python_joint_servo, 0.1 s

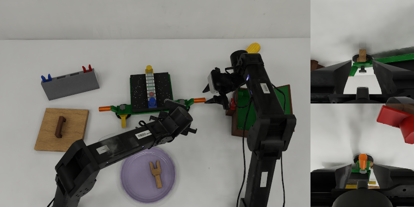R joints 1 129 119 -79 -36 -95, 440 -200 75, -1 60 -80, -100 -8 -4, 43. L joints -53 118 86 -21 -21 -26, 357 -82 46, 61 -23 -75, 34 94 -1, 43. Camera -18 -20 885, 47 2 -88, 1 -100 -2
right.servo_j([0.020, 2.255, 2.071, -1.371, -0.628, -1.654])
right.gripper.move(0.043)
left.servo_j([-0.930, 2.066, 1.505, -0.367, -0.367, -0.457])
left.gripper.move(0.043)

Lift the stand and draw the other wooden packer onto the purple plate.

right.gripper.move(0.044)
left.servo_j([-0.933, 2.072, 1.509, -0.360, -0.381, -0.462])
left.gripper.move(0.044)
